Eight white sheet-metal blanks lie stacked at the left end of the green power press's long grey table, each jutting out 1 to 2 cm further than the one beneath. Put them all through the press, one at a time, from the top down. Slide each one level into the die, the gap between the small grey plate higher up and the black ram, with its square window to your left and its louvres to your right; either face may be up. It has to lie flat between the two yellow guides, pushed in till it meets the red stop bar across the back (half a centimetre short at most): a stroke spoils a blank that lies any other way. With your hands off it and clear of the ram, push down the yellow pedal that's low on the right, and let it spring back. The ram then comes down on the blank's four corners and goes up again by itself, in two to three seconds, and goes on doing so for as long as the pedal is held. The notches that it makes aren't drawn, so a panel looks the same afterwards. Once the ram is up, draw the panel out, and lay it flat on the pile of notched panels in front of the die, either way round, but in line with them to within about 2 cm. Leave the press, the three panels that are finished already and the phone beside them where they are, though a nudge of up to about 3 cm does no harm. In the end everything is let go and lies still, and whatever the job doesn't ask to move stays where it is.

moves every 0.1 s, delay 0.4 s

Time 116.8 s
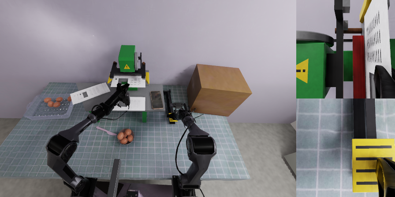C551 R556705373502586551600497502000 L470645404548502588504600496002

L502500519
L501500520
L501500519
L502500513
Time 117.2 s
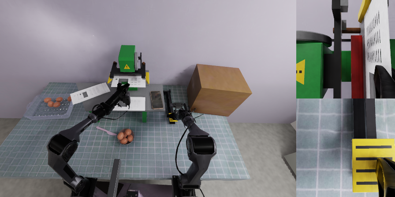C551 R556705373502586551600497502000 L470645405547503588504600495002

L502501508
L502500503
L502500503
L502501503500501500532
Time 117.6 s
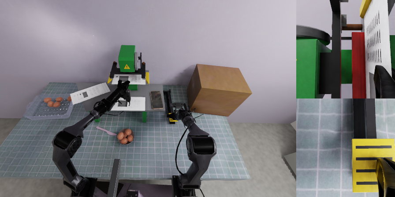C551 R556705373502586551600497502000 L470645412547502588504600495002

L502501502500501500532
L501501493500501500521
L499501483
L498501464
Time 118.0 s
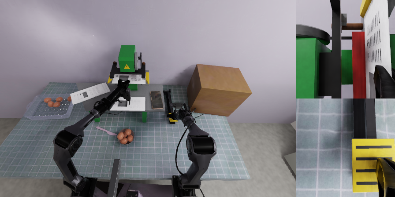C551 R556705373502586551600497502000 L470645412548503588503600495007

L498498449
L498495452
L497494462
L496496478
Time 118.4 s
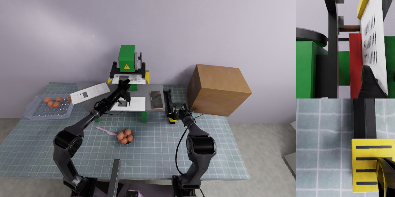C551 R556705373502586551600497502000 L470646410548504587502600494032

L497497489
L498498495
L498499497
L498499497
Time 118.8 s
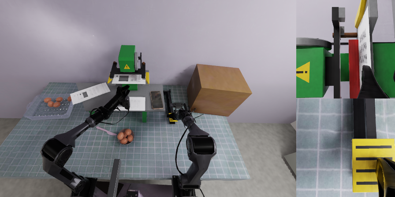C551 R556705373502586551600497502000 L470645396549504587503600494032

L498499496
L498499497
L499498498
hold
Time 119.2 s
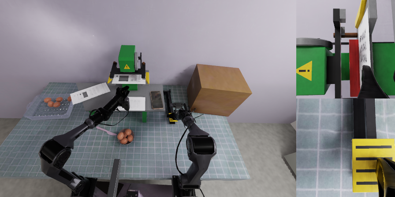C551 R556705373502586551600497502000 L470645395549503587503600495032

hold
hold
hold
R500511500
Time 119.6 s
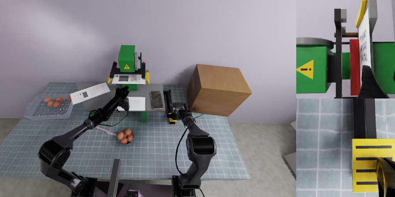C551 R556705373502586551600497502000 L470645394549503587503600495032

R500522500
R500530500
R500536498
R499535496497500500500
R498538491494500500500
R498535488493499500500
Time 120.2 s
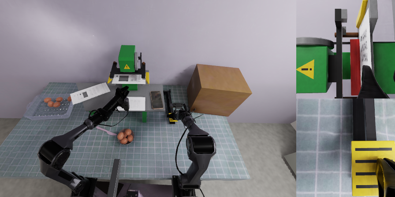C551 R556706374502585553600496502000 L470645394549503587503600495032

R497532486492499500500
R497514485492499500500
R497497484491500500500
R497487484492500501500
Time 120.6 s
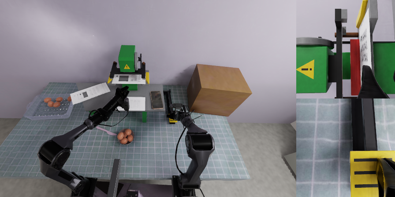C551 R557709377503582557600496501000 L470645394549503587503600495032

R497476490495499501500
R498480498
R499489499
R500499498
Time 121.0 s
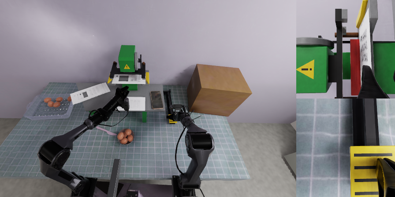C551 R557711376503584554600496501000 L470645394549503587503600495032

R500501498
hold
hold
hold
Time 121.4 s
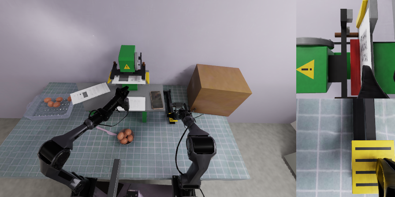C551 R556705374502586551600497502000 L470645394549503587503600495032

hold
hold
hold
hold
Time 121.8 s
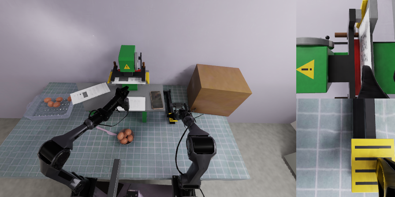C551 R556705373502586550600496503000 L470645394549503587503600495032

hold
hold
hold
hold
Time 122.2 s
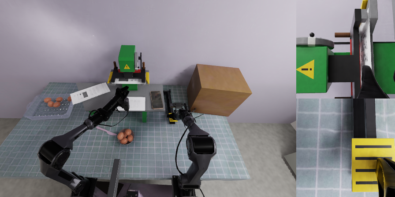C551 R556705373502587550600497503000 L470645394549503587503600495032

hold
hold
hold
hold
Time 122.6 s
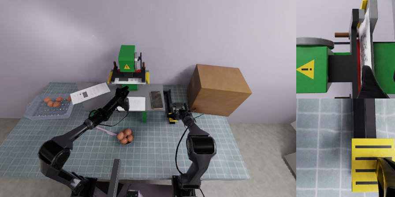C551 R556705373502587550600497503000 L470645394549503587503600495032

hold
hold
hold
hold
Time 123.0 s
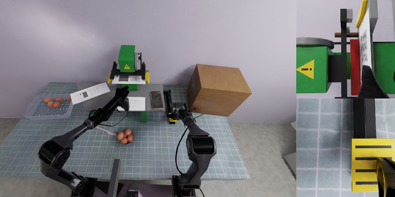C551 R556705373502587550600497503000 L470645394549503587503600495032

hold
hold
L499500506
L499500512
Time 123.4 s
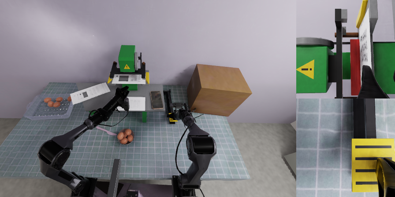C551 R556705373502587550600497503000 L470645394549503587503600495032

L498499524
L496501535
L497504537
L499506534
L501506525
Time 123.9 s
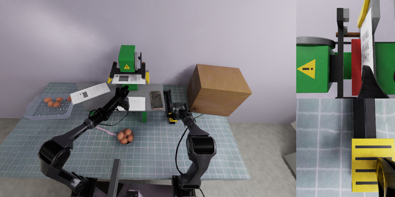C551 R556705373502587550600497503000 L470644395549502587504600495032

L501506517
L500505510
L499505507
L498504506499499501468
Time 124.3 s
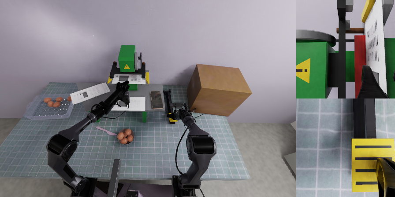C551 R556705373502587550600497503000 L470643405549501587504600496032

L498504506499499501468
L498504506499499501483
L498503505
L499503501
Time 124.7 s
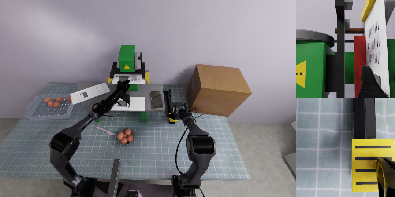C551 R556705373502587550600497503000 L470643407549501587504600496025

L500502497
L501501482500501500499
L502501468
L502500450
